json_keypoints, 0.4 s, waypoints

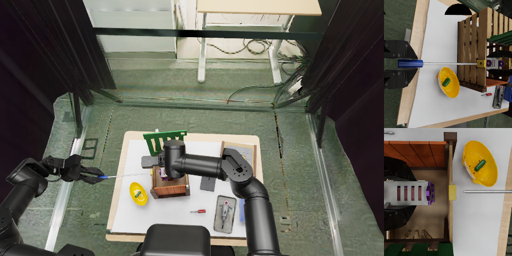R 436 84 106, -1 9 -100, 99 14 0, 45. L 388 411 145, 8 -59 -80, -99 -14 0, 17. Camera 65 -44 1292, 47 2 -88, 4 -100 0
{"right": {"points": [437.1, 73.3, 225.1, 403.5, 79.4, 105.6, 467.7, 88.4, 105.6]}, "left": {"points": [377.7, 481.7, 241.4, 369.4, 408.6, 144.8, 406.1, 413.7, 144.9]}}

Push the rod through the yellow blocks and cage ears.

{"right": {"points": [437.1, 72.4, 224.8, 426.0, 81.3, 105.2, 445.8, 84.1, 105.3]}, "left": {"points": [379.1, 469.9, 240.6, 379.4, 397.7, 144.2, 399.2, 400.5, 144.3]}}
